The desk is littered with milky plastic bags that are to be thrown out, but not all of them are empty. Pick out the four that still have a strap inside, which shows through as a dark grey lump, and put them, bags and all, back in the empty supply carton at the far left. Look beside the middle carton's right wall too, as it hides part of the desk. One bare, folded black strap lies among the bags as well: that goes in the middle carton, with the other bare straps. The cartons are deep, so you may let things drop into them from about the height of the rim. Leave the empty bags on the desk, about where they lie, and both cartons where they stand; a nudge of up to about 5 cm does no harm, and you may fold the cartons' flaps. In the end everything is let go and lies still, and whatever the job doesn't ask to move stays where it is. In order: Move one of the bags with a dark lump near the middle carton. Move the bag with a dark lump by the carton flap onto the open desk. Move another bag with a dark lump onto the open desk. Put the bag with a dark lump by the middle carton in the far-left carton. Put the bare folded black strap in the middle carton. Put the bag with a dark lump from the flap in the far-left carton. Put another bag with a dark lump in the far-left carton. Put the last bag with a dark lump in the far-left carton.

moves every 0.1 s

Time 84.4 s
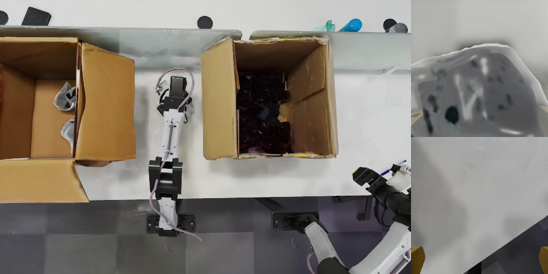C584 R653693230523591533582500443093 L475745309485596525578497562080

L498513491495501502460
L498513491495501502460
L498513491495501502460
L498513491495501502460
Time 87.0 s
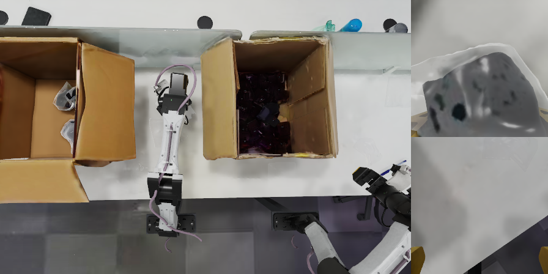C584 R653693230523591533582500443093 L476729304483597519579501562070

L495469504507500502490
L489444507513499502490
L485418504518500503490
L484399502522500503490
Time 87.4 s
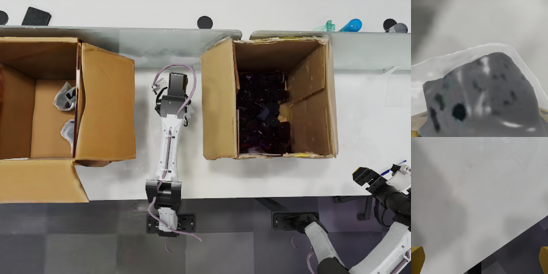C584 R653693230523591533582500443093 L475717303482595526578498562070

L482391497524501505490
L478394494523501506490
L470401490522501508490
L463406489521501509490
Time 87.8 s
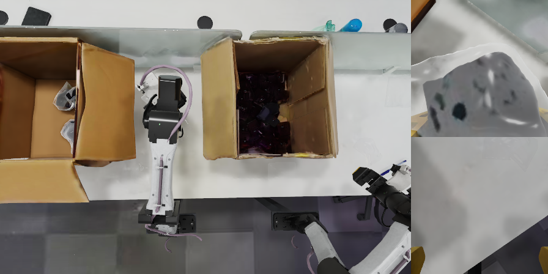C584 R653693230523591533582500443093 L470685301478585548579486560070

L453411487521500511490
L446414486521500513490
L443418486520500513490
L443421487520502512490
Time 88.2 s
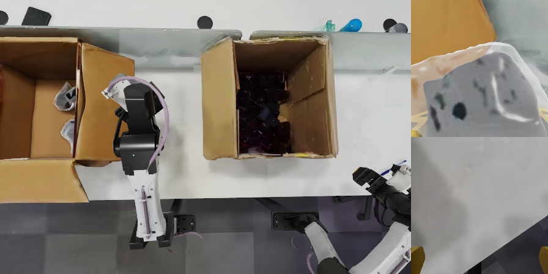C584 R653693230523591533582500443093 L454660297469570564579481559070

L440426487519501514490
L438430486518501515490
L433446492514501515490
L428461498511501514490
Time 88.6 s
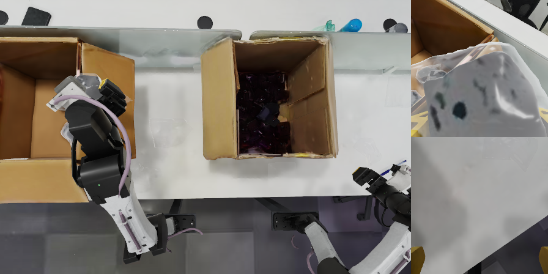C584 R653693230523591533582500443093 L430640292456551573577481560070

L422483501506501513490
L418503505502501512490
L418526508496501509490
L420542508493501507490
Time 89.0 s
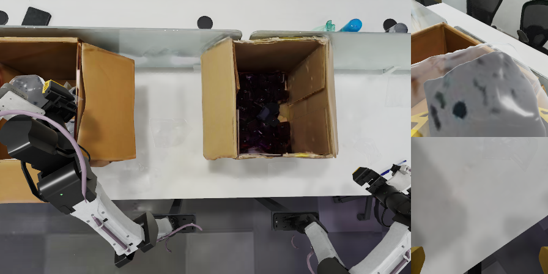C584 R653693230523591533582500443093 L401635289443538573574486565070

L425558510490502505490
L429567509489502504490
L442566509489503503490
L451563508489503503490
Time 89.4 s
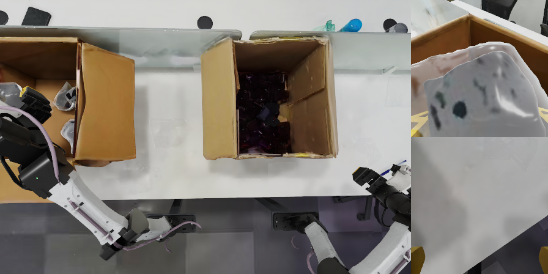C584 R653693230523591533582500443093 L379651289439541567572494569070

L466549506491503502490
L476537504493502502490
L488525506496503501490
L495518508497504500490
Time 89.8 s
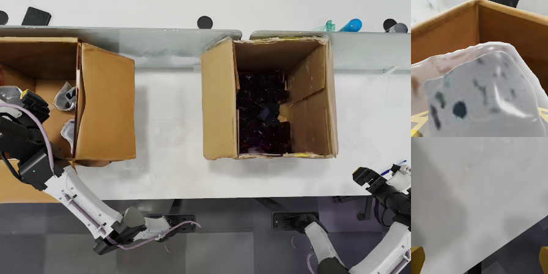C584 R653693230523591533582500443093 L373659290438543565572498570070

L497516507497504500490
L497515506497503500490
L497515506497503499490
L496514506498503499490
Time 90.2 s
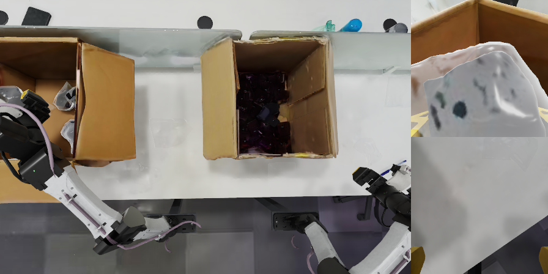C584 R653693230523591533582500443093 L373660290438543565572499569070

L496514506498503500490
L497514506498503499490
L497514506498503499490
L497513506498503499490
L497513506498503499490
L497513506498503499490
L497513506498503500490
L497513506498503499490
L497513506498503499490
L497512506498503499490
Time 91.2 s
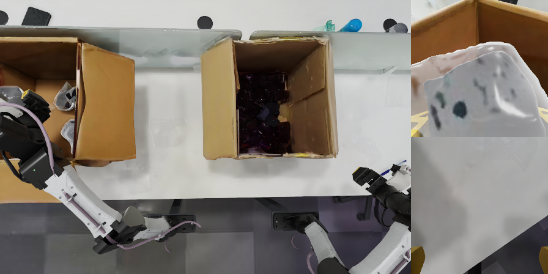C584 R653693230523591533582500443093 L373661290438544565572499569070

L497511505498503500490
L497509504498503500490
L498508504499503500490
L498508504
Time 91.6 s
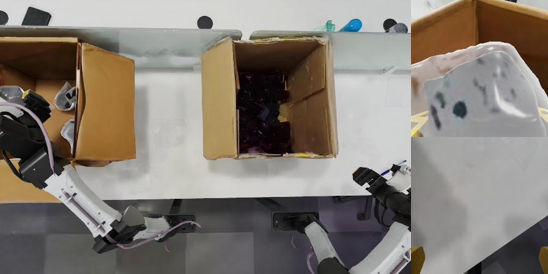C584 R653693230523591533582500443093 L373661291438544565573499569070

L498509504
L498509504
L497508503
L498507503
L498507503
L497507503
L497507503
L497507503
L497507503
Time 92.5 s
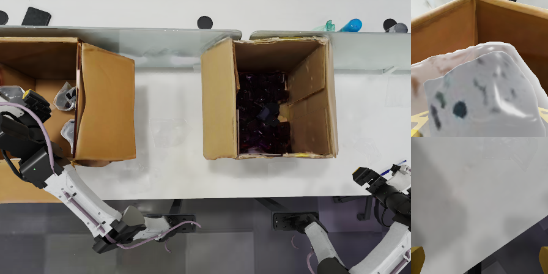C584 R653693230523591533582500443093 L373662291439544566573499569070

L497507503
L497507503
L497508502
L497507500
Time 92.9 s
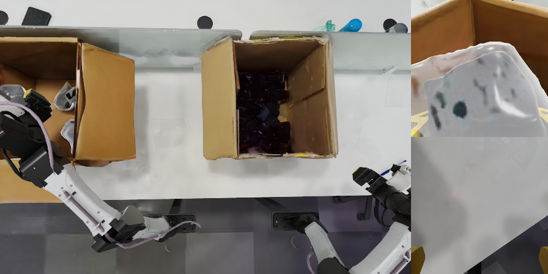C584 R653693230523591533582500443093 L373663292440544567574499567070

L498504500
L498502499
L498502499
L498502499
L498502499
L498502499
L498502499
L498501499
L498502499
L498502499499499500525
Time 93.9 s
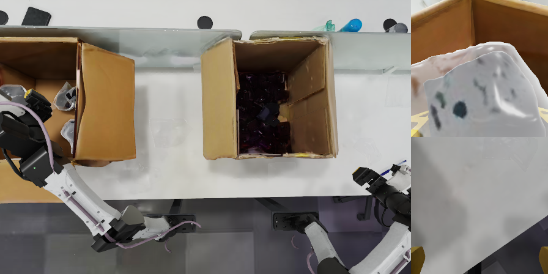C584 R653693230523591533582500443093 L373663292440544567574499567070

L498502499499499500525
L498501499499499500520
L498501499
L498501499
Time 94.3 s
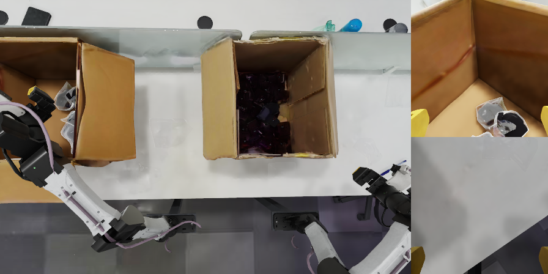C584 R653693230523591533582500443093 L373663292440544567574499567093

L498501499
L498501499
L498501499
L501478490503499501500
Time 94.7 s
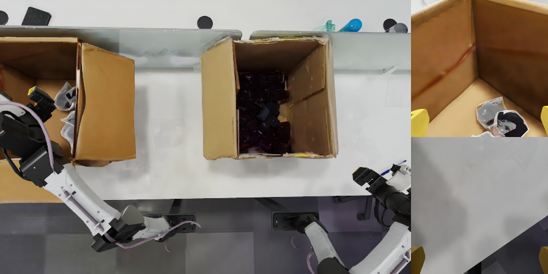C584 R653693230523591533582500443093 L373664291441545566574499567093

L504454480507499502500
L513442469507499500500
L525438463506500499500
L543440460502500500500
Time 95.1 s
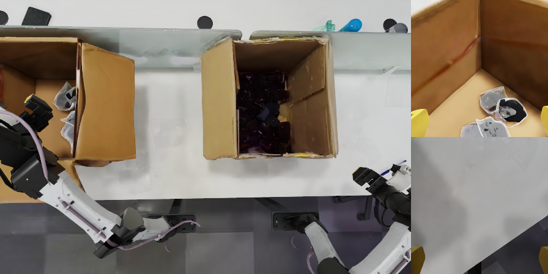C584 R653693230523591533582500443093 L376659283443552563573498568093

L555438461500500502500
L554441463500500503500
L549447468501500504500
L535460476502499504500
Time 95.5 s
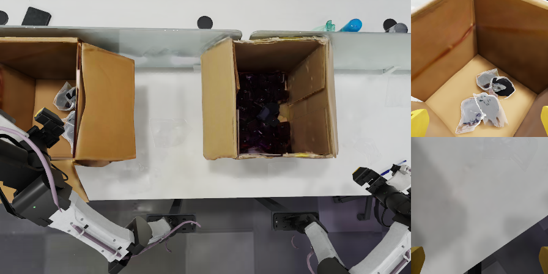C584 R653693230523591533582500443093 L391648273445557561574499567093

L525470481502498504500
L511491493500499501500
L503509501498499498500
L502508502
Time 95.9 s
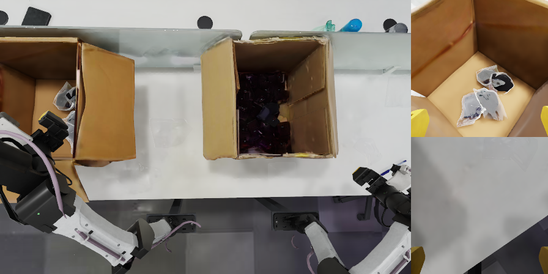C584 R653693230523591533582500443093 L393648271446559560574500567093

L502507502
L503502501
L503501501
L503501501
L503501501
L503501501
L503501501
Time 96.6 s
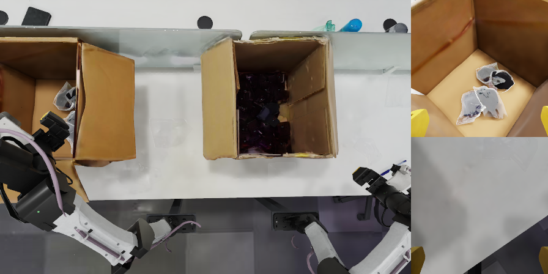C584 R653693230523591533582500443093 L393649271446560559574500567093

L502500501
L502498500
L501498499
L501498500
